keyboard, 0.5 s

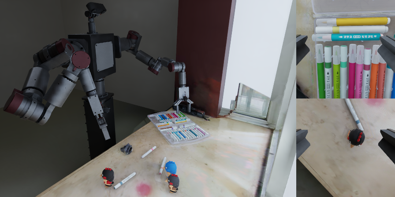R -188 467 786, 26 96 -7, 34 -16 -93, 82. L 265 618 1365, 6 98 -17, -95 1 -31, 83. Camera 687, 0 34 94, 100 0 0

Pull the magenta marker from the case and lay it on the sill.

R> d92 f19 w64 i14 e6 l6 L> f1 w1
